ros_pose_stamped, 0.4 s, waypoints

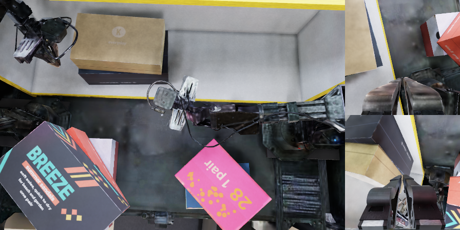R 68 5 241, 42 64 -65, -91 30 -29, 0. L 149 328 265, -36 -29 -89, -93 22 30, 0. Camera -147 -29 989, 20 1 -98, 4 -100 0
right_pose: {position: {x: 0.0682, y: 0.0055, z: 0.2410}, orientation: {x: -0.578, y: 0.700, z: 0.124, w: 0.401}}
right_gripper: {position: 0.0000}
left_pose: {position: {x: 0.1487, y: 0.3284, z: 0.2649}, orientation: {x: 0.624, y: -0.745, z: -0.002, w: 0.237}}
left_gripper: {position: 0.0000}

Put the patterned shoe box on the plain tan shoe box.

right_pose: {position: {x: 0.0004, y: 0.0194, z: 0.2523}, orientation: {x: -0.528, y: 0.739, z: 0.197, w: 0.368}}
left_pose: {position: {x: 0.1014, y: 0.3248, z: 0.2731}, orientation: {x: 0.587, y: -0.781, z: -0.024, w: 0.212}}
